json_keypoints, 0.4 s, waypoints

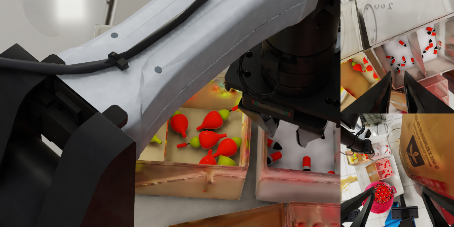R 279 -181 306, 45 -2 -89, -1 -100 1, 98. L 469 -9 70, 8 -10 -99, -13 -99 9, 27. Camera 0 -3 703, 57 13 -81, 30 -95 6
{"right": {"points": [224.3, -178.9, 412.8, 279.4, -121.9, 305.0, 278.0, -240.1, 306.6]}, "left": {"points": [459.2, 3.4, 188.8, 465.5, -31.8, 71.9, 471.7, 14.3, 67.7]}}

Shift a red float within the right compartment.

{"right": {"points": [224.2, -178.9, 412.9, 279.3, -122.0, 305.1, 277.9, -240.2, 306.8]}, "left": {"points": [454.9, 37.0, 213.0, 444.1, 0.9, 96.4, 470.3, 43.4, 91.6]}}
